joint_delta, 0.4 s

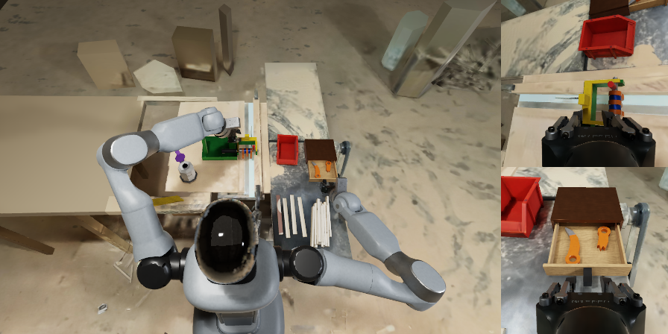R joints -147 11 89 121 93 -26 23, 444 -440 25, 69 -2 -72, -2 -100 0, 39. L joints 116 72 -71 -86 -83 24 27, 609 -20 188, 40 -37 -84, -91 -7 -40, 31. Camera -161 -40 1215, 51 -2 -86, -2 -100 2

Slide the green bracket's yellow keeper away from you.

R500499501501502501501501 L527561503580523489540505
